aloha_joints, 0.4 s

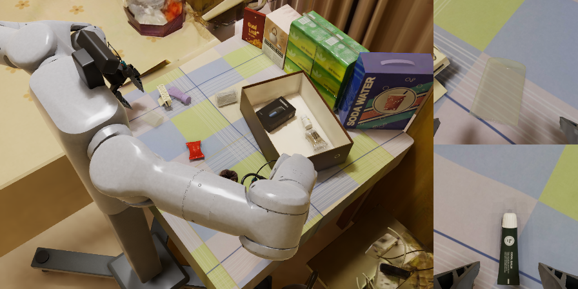R joints 22 -28 -62 -102 16 -4 46, 307 -285 81, -9 19 -98, 89 45 0, 39. L joints 160 -28 -127 -120 -22 18 -43, 230 298 94, 29 -45 -85, -84 -54 0, 83. Camera -116 -616 1174, 35 45 -82, 80 -60 0
[2.790, -0.491, -2.208, -2.088, -0.390, 0.318, -0.758, 1.00, 0.380, -0.496, -1.088, -1.784, 0.283, -0.066, 0.802, 0.47]

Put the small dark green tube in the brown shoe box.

[2.790, -0.491, -2.208, -2.088, -0.390, 0.318, -0.758, 1.00, 0.335, -0.520, -1.081, -1.763, 0.284, -0.069, 0.766, 0.48]
